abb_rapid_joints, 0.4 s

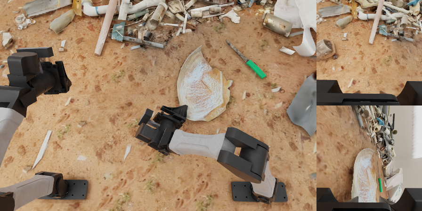R joints 67 121 75 -21 74 -7, 297 -94 90, 93 -27 -25, 15 -35 92, 45. L joints -6 73 72 -42 0 -7, 336 337 231, 72 -7 -69, -1 -100 8, 43. Camera -29 -6 910, 39 1 -92, 1 -100 -1
T_ROB_R: MoveAbsJ [67.3,120.8,74.9,-20.8,74.1,-6.6], vmax, fine, tool0;
T_ROB_R: g_MoveTo 44.9;
T_ROB_L: MoveAbsJ [-5.6,73.2,72.1,-42.0,-0.4,-6.9], vmax, fine, tool0;
T_ROB_L: g_MoveTo 42.7;

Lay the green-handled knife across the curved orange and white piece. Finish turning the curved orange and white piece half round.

T_ROB_R: MoveAbsJ [43.0,122.7,102.7,-47.7,44.7,-19.5], vmax, fine, tool0;
T_ROB_R: g_MoveTo 43.6;
T_ROB_L: MoveAbsJ [-28.0,81.5,74.5,-40.3,-10.7,-47.8], vmax, fine, tool0;
T_ROB_L: g_MoveTo 44.0;
